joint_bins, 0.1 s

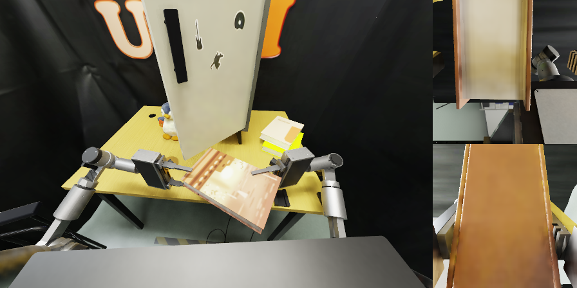R joints 124 -83 -77 -75 96 114 22, 408 -134 179, -17 98 -2, 0 -2 -100, 41. L joints -110 -76 111 -102 -107 81 -25, 411 79 180, -27 -96 -1, -1 -1 100, 92. Torso joints 487. Base. Head -2 42. Camera 142 -3 577, 74 -2 -67, -4 -100 -1

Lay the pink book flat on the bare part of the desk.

127 127 127 127 127 127 129 0 128 128 128 128 128 128 128 255 128 128 128 128 128 128
